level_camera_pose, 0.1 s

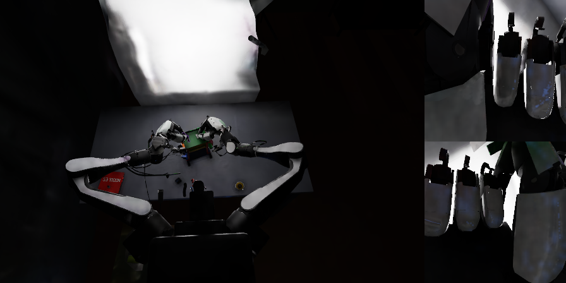R -53 1050 623, -97 24 -1, 1 1 -100, 0, tips 40 85 66, 40 60 72, 24 76 9, 40 74 -4, 55 73 -17. L -126 1016 596, 91 24 33, -38 19 91, 3, tips 34 -85 68, 32 -54 71, 19 -71 12, 33 -72 -1, 47 -71 -13. Camera 1194, 1 88 48, 100 -1 0
R487762406403524499501501400000t500500500i500500500m500500500r500500500l500500500 L469754399591524533462519591003t500500500i500500500m500500500r500500500l500500500

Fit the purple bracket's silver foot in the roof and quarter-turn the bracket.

R488769402405530494505496400000 L470755399591524533463519591000i500501500
